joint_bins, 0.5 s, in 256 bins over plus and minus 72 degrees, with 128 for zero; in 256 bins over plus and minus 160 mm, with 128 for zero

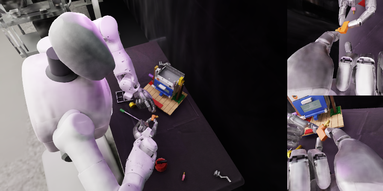R joints 52 -74 1 113 82 -11 -19, 355 -130 108, 81 58 7, 50 -74 45, 16, tips -47 -82 193, -45 -106 194, -27 -77 96, -7 -80 91, 11 -88 81. L joints 102 -19 -52 99 36 -12 23, 370 -77 114, -11 -99 -6, 41 1 -91, 22, tips -47 79 192, -46 109 192, -27 77 97, -6 80 92, 12 87 83. Camera 120 -559 1063, 22 52 -83, 92 -40 -1

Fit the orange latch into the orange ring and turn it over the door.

131 141 125 126 84 132 151 0 128 128 128 128 128 128 128 128 128 128 128 128 128 128 128 133 105 133 142 160 128 101 66 128 128 128 128 128 128 128 128 128 128 128 128 128 128 128
